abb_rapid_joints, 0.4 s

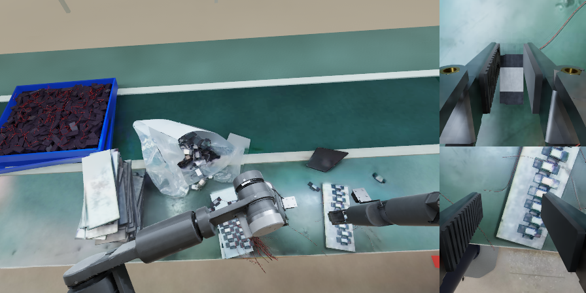R joints -42 59 48 -110 51 111 42, 461 -276 115, 21 3 -98, 17 -98 0, 49. L joints -129 -113 156 -63 -31 77 10, 483 -141 32, 7 -36 -93, -98 -18 0, 19. Camera 297 8 753, 50 6 -86, 3 -100 -5
T_ROB_R: MoveAbsJ [-41.6,59.2,47.7,-110.0,51.0,111.0,41.6], vmax, fine, tool0;
T_ROB_R: g_MoveTo 48.7;
T_ROB_L: MoveAbsJ [-129.4,-112.7,155.9,-62.8,-31.4,77.1,10.4], vmax, fine, tool0;
T_ROB_L: g_MoveTo 19.4;

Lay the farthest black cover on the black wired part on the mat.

T_ROB_R: g_MoveTo 50.4;
T_ROB_L: MoveAbsJ [-130.2,-112.8,157.3,-60.5,-32.9,75.1,10.4], vmax, fine, tool0;
T_ROB_L: g_MoveTo 13.7;
